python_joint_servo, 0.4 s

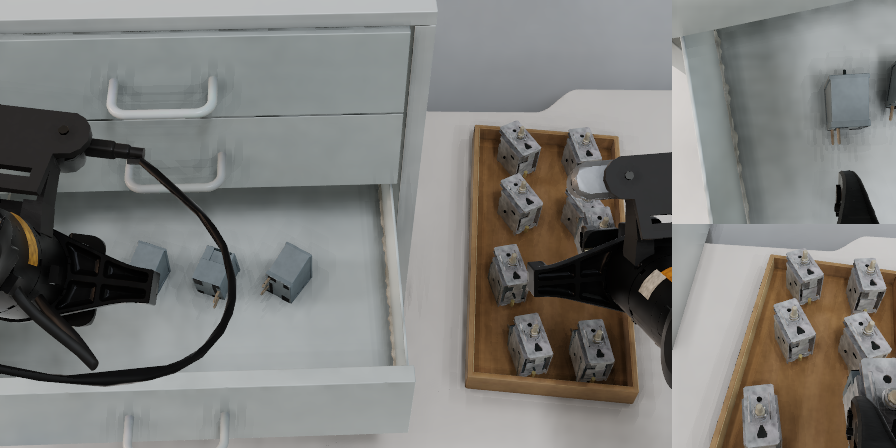R joints 10 115 -52 18 -23 -14, 470 -223 115, 80 7 -60, 9 -100 1, 22. L joints -29 100 -64 14 34 -25, 387 169 185, 47 -6 -88, -14 -99 -1, 32. Camera -1 -3 765, 60 -1 -80, -1 -100 1
right.servo_j([0.176, 2.001, -0.901, 0.313, -0.401, -0.242])
right.gripper.move(0.022)
left.servo_j([-0.512, 1.751, -1.116, 0.251, 0.590, -0.429])
left.gripper.move(0.032)

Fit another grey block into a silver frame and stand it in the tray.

right.servo_j([0.176, 2.001, -0.901, 0.313, -0.400, -0.242])
right.gripper.move(0.000)
left.servo_j([-0.502, 1.801, -1.117, 0.271, 0.542, -0.453])
left.gripper.move(0.033)
